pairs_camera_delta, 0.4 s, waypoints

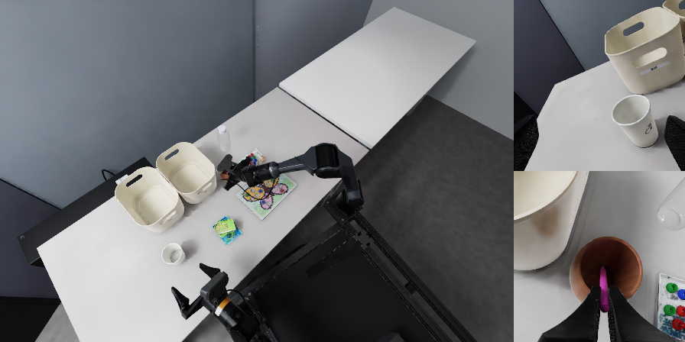R -111 6 1006, -45 -4 89, 57 -78 25, 7. L -202 328 703, -81 -40 44, 57 -32 75, 100. Camera 972, 1 -50 -86

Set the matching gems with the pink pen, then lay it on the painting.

R: position x=-1 y=+2 z=+2 rotation rx=-0.1 ry=+0.3 rz=-0.3 grip=-7 | L: position x=+0 y=+0 z=+0
